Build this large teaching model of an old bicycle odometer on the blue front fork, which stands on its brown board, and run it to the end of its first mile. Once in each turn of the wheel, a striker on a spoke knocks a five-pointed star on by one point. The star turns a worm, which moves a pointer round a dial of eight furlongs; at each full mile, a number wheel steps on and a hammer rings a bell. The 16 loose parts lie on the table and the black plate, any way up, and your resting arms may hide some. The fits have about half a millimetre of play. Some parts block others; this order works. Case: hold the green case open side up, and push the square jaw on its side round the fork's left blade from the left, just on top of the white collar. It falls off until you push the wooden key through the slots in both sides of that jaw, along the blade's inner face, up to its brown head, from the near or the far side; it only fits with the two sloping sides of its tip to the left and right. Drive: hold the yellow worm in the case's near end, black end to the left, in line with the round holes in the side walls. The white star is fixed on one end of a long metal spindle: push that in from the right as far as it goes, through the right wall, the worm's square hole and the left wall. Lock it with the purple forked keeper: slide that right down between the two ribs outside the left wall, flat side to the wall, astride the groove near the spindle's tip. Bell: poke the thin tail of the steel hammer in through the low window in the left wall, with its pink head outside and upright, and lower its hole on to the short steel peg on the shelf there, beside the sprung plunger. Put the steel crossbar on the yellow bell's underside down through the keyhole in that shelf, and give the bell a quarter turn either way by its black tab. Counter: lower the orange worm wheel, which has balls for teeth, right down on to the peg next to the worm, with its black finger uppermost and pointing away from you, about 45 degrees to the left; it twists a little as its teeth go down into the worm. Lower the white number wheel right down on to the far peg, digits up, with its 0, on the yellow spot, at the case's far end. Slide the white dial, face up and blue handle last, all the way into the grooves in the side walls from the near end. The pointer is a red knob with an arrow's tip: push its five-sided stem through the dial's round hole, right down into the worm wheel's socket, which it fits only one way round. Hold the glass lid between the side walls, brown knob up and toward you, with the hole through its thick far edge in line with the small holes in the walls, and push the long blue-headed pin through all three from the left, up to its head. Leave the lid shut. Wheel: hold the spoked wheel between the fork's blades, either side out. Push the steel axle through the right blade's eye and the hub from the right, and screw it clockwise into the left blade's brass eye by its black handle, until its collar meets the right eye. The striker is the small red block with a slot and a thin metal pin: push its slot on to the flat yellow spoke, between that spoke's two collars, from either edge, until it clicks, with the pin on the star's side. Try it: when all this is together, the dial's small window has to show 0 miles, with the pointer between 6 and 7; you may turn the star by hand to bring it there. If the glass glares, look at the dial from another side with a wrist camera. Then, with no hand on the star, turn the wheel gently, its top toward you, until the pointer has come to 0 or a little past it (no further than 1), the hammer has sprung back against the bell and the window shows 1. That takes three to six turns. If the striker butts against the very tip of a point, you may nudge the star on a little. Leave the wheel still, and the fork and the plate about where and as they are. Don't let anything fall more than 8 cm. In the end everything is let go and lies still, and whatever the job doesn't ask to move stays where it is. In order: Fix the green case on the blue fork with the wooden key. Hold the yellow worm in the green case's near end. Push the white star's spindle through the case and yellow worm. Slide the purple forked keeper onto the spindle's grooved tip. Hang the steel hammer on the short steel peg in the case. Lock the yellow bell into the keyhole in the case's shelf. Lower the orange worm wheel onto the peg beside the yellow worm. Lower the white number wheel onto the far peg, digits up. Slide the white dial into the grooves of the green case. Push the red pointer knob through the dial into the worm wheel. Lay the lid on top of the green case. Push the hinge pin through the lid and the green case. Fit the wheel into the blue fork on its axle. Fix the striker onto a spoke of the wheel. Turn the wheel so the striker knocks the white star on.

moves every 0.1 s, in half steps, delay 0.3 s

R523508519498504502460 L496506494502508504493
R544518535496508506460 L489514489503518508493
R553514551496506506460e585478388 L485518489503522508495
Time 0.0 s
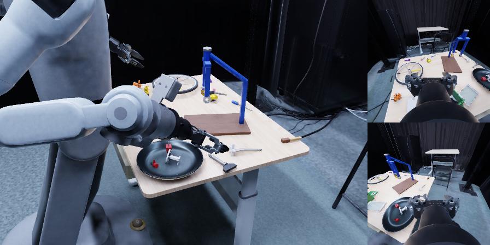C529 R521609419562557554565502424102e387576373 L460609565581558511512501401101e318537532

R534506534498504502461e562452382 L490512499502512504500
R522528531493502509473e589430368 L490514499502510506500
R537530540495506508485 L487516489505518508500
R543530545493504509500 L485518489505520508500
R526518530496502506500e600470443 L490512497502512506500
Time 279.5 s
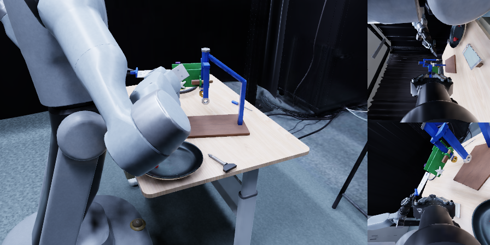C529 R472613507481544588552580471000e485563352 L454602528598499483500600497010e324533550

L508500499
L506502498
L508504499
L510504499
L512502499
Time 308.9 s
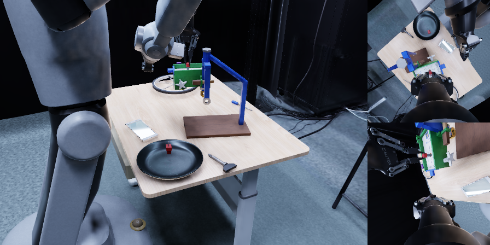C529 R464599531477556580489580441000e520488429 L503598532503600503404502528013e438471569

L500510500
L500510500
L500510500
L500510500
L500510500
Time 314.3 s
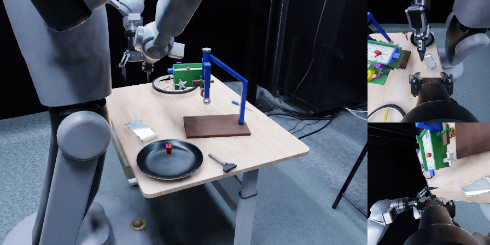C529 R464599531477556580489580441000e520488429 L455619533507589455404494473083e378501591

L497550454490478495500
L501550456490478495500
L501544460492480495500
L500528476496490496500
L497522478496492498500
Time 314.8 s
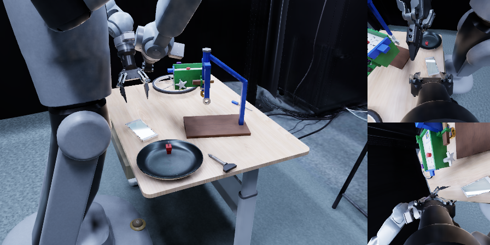C529 R464599531477556580489580441000e520488429 L455633522523584451411497454083e375514592

L501524482496488496500
L497526482496490498500
L499522486498492498500
L501516490498494498500
L497514490498494500500
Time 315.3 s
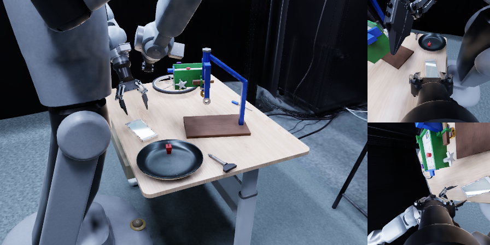C529 R464599531477556580489580441000e520488429 L456640516532581451418498443083e384515594

L500512494498494498500
L499512492
L500514494498496500500
L500512494498496500500
L498508496
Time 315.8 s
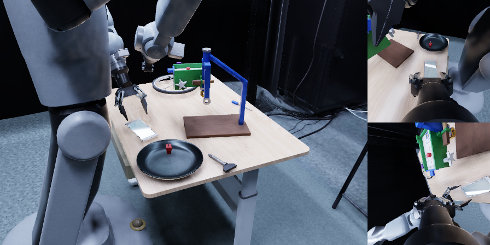C529 R464599531477556580489580441000e520488429 L456644513536579451421498439083e390516595

hold
hold
hold
hold
hold
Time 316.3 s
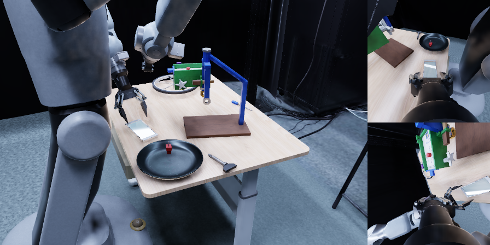C529 R464599531477556580489580441000e520488429 L456646512537579451422498438083e394518596

hold
L505514492
L511524485
L511524485
L509520489
L506512494502498500500
L504510496
L501510492
L503510492
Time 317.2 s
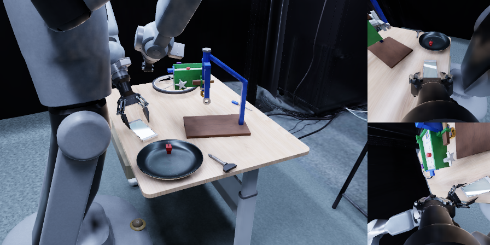C529 R464599531477556580489580441000e520488429 L458650509538579451422498437083e403521596

L506510494
L506510494
L506510496
L502506498
Le516496499
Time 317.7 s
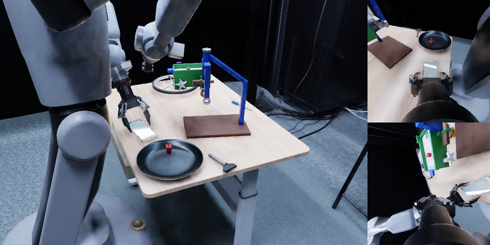C529 R464599531477556580489580441000e520488429 L459653507538579452423498437083e408524596

Le514496499
L500500502500502500469
L500500502500500500469
L500500502500500500478
L500500500500500500487
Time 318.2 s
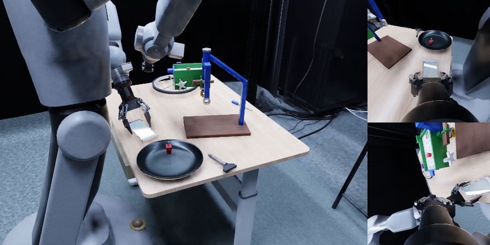C529 R464599531477556580489580441000e520488428 L460654506538579452423498437079e411524595

L500500500500500500487
L500500500500500500487
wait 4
R508486495503504514521 L500470500
R515472491508510528521 L500440500
R520482495505510520517 L500450494
R518482495505510522505 L498450494486496507490
R518470493508512532500 L498436500477492512490
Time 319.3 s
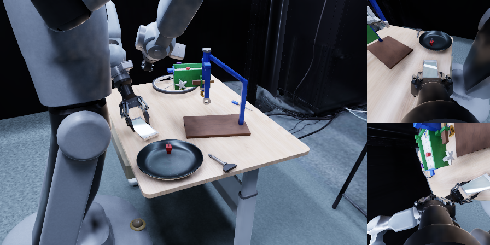C529 R464597531475553581482580443010e520488425 L460651507538579452423498436066e408522596

R518484495505510520500e501502478 L506456504486494505490
R518482495505510520500e499498486 L502466502482492507490
R517470491508510530500 L500456502473490514490
R527466490510514533500 L507452514471486516490
R527468490510516533500 L507454514471486516490
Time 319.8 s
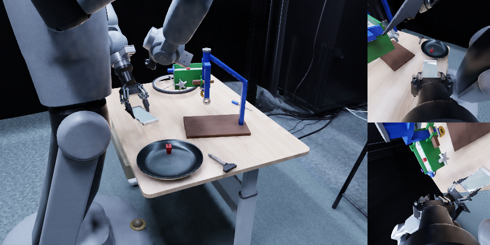C529 R468591529472542586460577450021e523492414 L460638507535575444426485434066e393515596

R525468488510514533500 L507456512471488514490e459500491
R523468488510514535500 L505456512473488514490
R525468490508514536500 L505456514473488516490
R523468490508514534500 L505454512471486516490
R523468490510514533500 L507454514471486516490
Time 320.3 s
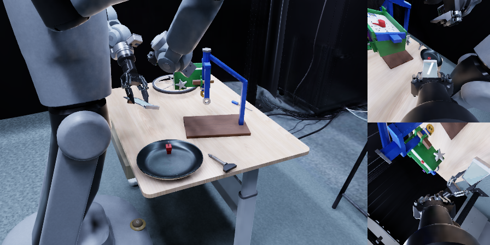C529 R473582526472525593433564462021e523497402 L461625508532562428438457435066e381515594

R521466489510514535500e496546442 L507454512469488516490
R521466489510514535500e492552434 L509454513471488514490
R519464489510514535500 L509454515473488514490
R517464491510512535500 L513452513471486514490
R517464491510512535500e484552443 L515452513469486514490
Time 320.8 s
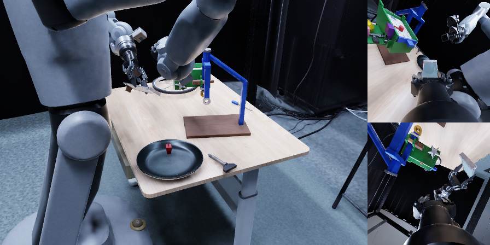C529 R479573524479509597412542477021e523506390 L462613510533545417454431444066e373517592

R519466489510514533500e478562435 L515452515469488514490
R521464487510514535500 L515454515471488514490
R508478493507506522500 L521452517471488512490
R500494498e486534471 L523450517469486510490e520488507
Re484540467 L525454518469488512490
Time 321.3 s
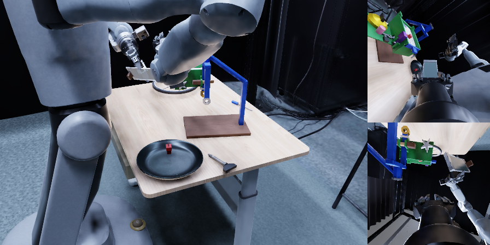C529 R485563521491494599401513492021e519517377 L465600513539525411470412462066e372518591

L527454518469488512490
L536452522469486510490
Re489522483 L540450523468486508490
Re486528477 L544452523470488506490
L546454523470488506490
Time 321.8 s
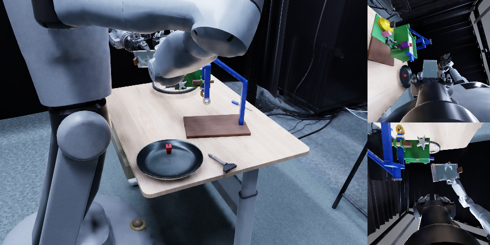C529 R485561520493491599400507494021e516523372 L473586518549503413483402487066e378515593

L529470514480492503490
L529470514480492503490
Re489522485 L541458521474488506490
Re485526481 L531468514482492503490
L529470512482492501490
